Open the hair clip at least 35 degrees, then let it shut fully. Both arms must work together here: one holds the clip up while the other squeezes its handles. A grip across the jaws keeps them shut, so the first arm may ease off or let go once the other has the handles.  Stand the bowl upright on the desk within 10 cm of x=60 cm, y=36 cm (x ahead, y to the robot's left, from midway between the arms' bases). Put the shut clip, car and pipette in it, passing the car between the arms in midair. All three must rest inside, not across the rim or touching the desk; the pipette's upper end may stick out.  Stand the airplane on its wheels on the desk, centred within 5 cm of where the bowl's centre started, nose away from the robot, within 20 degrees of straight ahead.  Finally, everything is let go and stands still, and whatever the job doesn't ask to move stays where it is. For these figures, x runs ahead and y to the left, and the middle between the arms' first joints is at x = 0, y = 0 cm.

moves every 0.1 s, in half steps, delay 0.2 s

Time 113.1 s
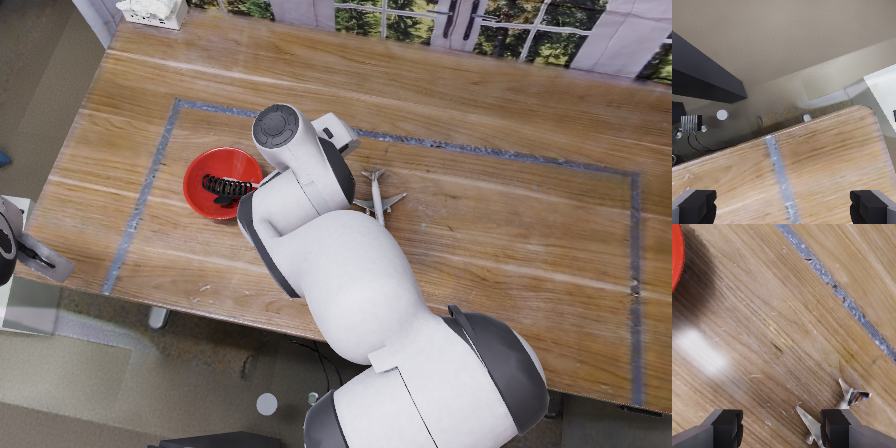C569 R491725362517597520581475553045e519621254 L377702315500600500413500550074e426588227

R551516507490530517500
R560520509488532518500
R560522509489534520500
R550520510490528517500
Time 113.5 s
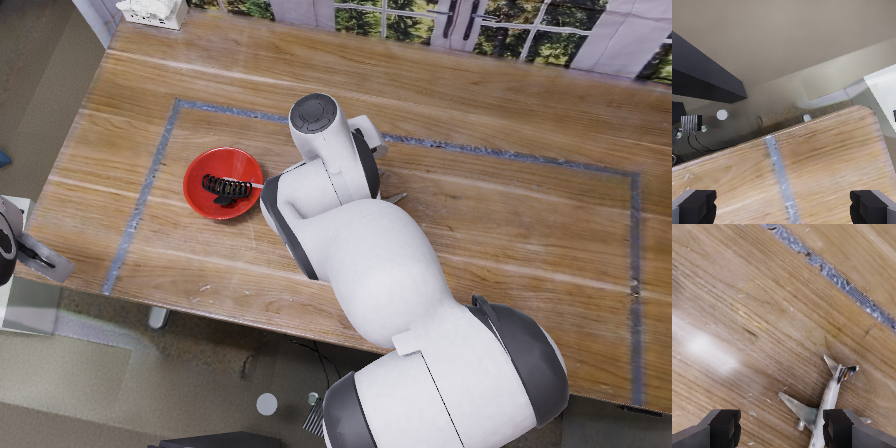C569 R501728363513598512590483541046e523621257 L377702315500600500413500550074e426588227

R549518512491526515496
R542518512491524515500
R536518511491524515500
R532518512493520512505
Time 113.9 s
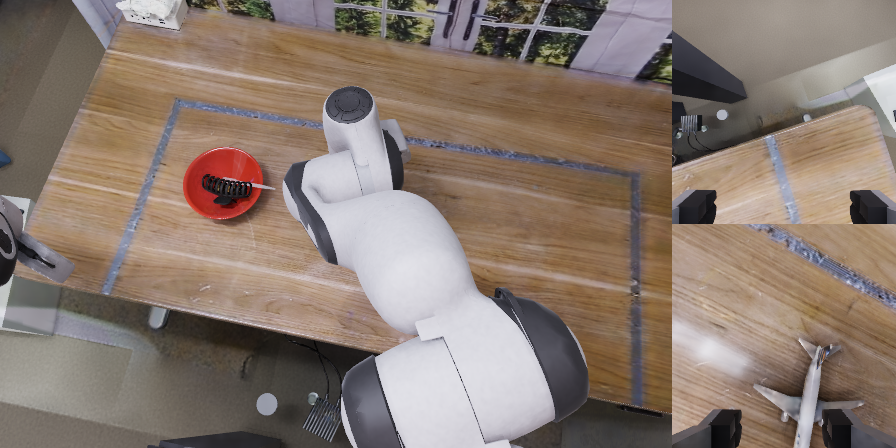C569 R510730363508599507595490528041e527621259 L377702315500600500413500550074e426588227

R522516513494516510500
R516514514496512509500
R512516513496512509500
R512516515496510509500
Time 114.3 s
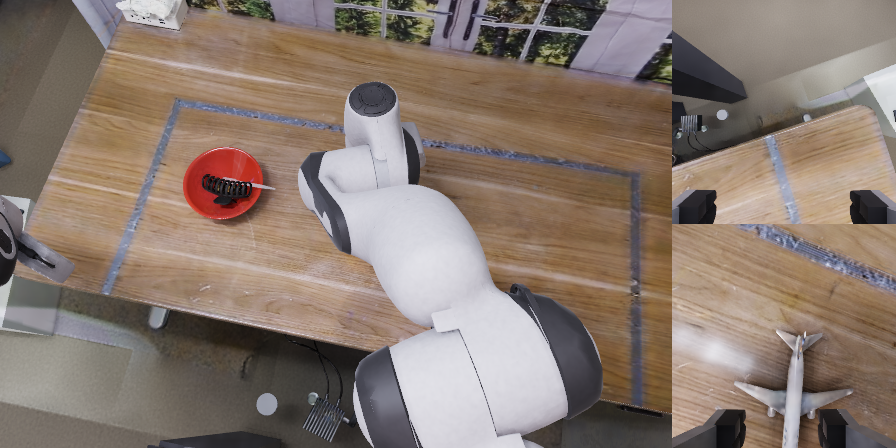C569 R516731363505600503598494520040e530621261 L377702315500600500413500550074e426588227

R514518515496512509500
R517518516496512509500
R515518517498510509500
R508516516498508507500
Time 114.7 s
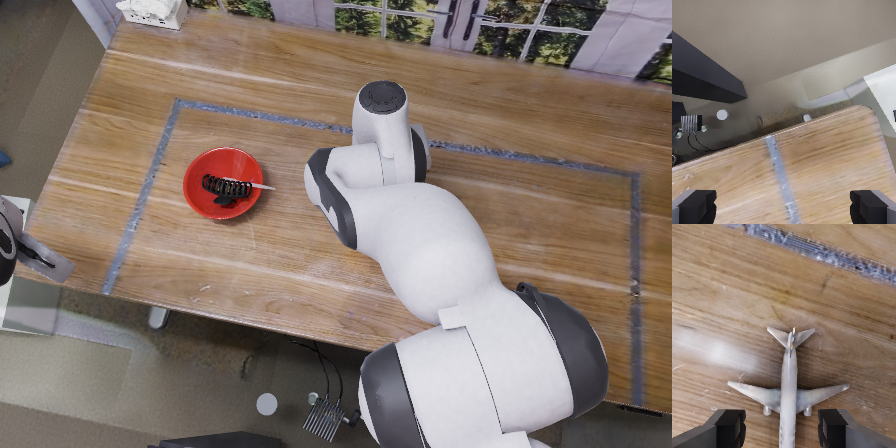C569 R518732363503600501599497515040e531621261 L377702315500600500413500550074e426588227

R504516515500504506500
R500514516499502504500
R498514515
R498514515
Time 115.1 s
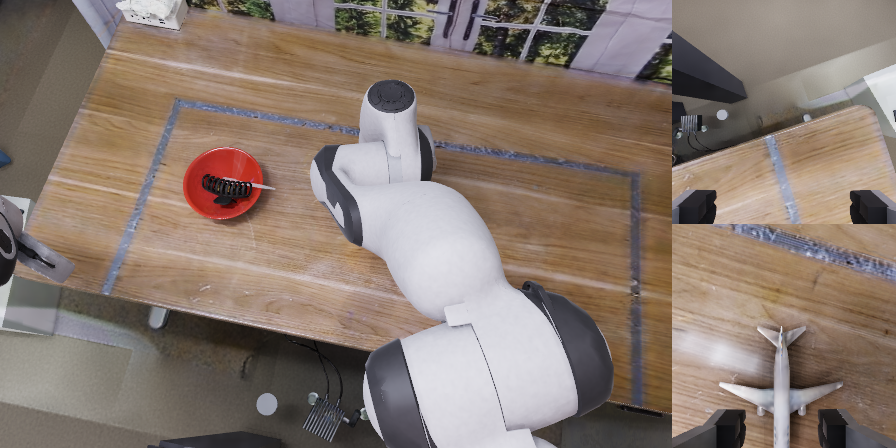C569 R519732363502600500599498512040e532622262 L377702315500600500413500550074e426588227

R498514517
R498512517
R500510516
R500504515
R499502511
R497498505
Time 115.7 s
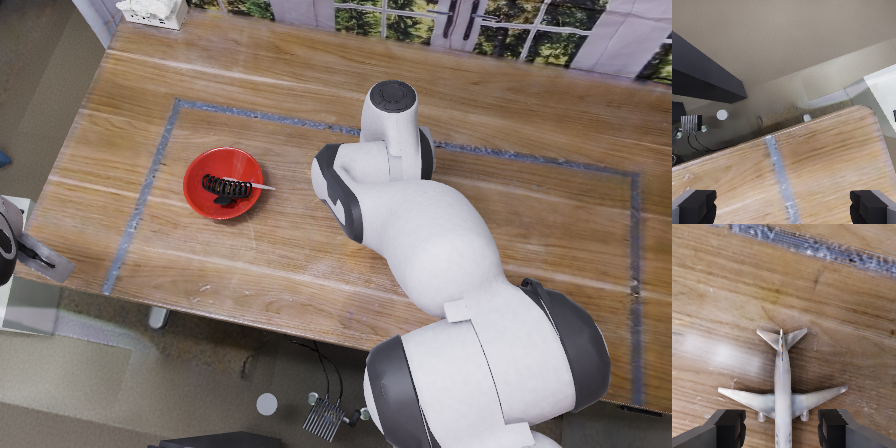C569 R520734364500600500599499511040e533623263 L377702315500600500413500550074e426588227

hold
hold
hold
R501498498
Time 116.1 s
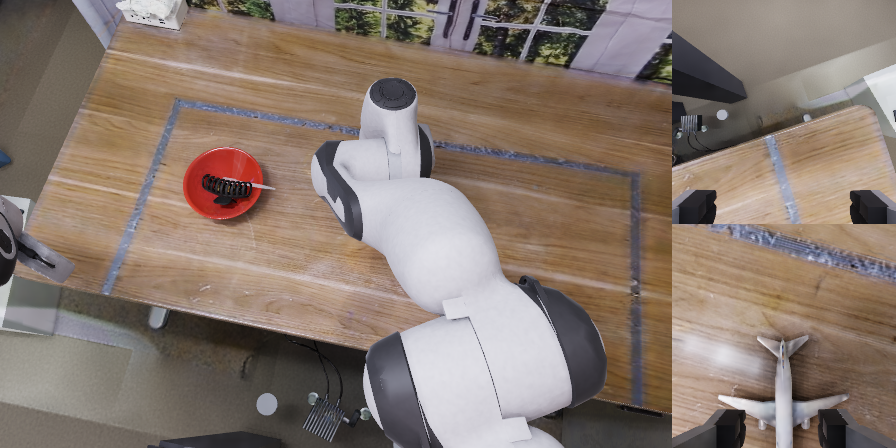C569 R519734366500600500599500511040e533624264 L377702315500600500413500550074e426588227

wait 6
R501506498
R501516498
R501534498
R501552498
R502568499
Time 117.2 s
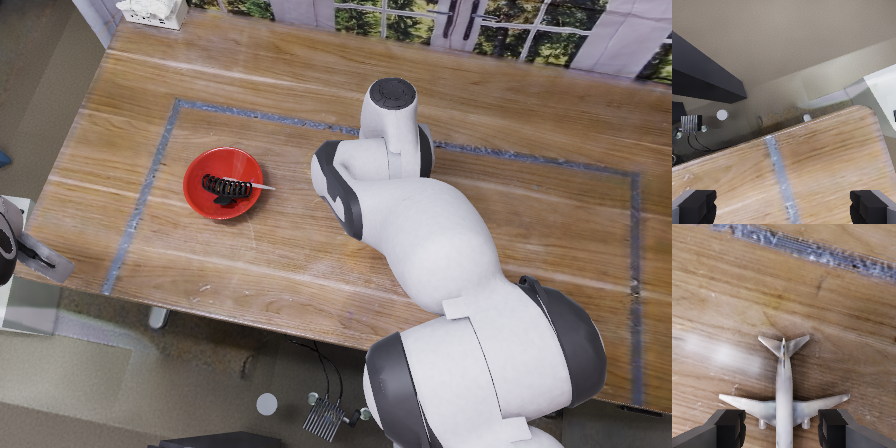C569 R519735366500600500599500512040e533624264 L377702315500600500413500550074e426588227

R499578504
R498574509
R497564513
R496550516
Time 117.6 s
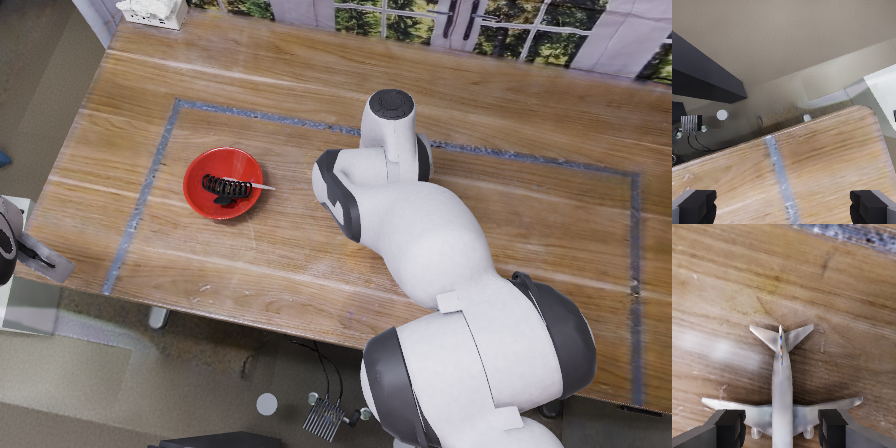C569 R520743364500600498599500512040e532628266 L377702315500600500413500550074e426588227

R494536518507500502500
R494526518507500502500
R496520516507500502500
R496516516504500501495
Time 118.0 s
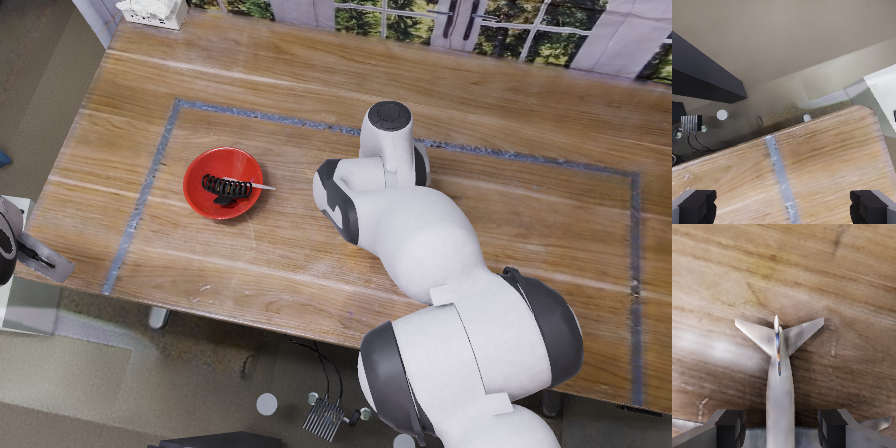C569 R520749364501600498599500512040e532631268 L377702315500600500413500550074e426588227

R495512514504500501495
R495510514504500501495
R495510512
R497510511
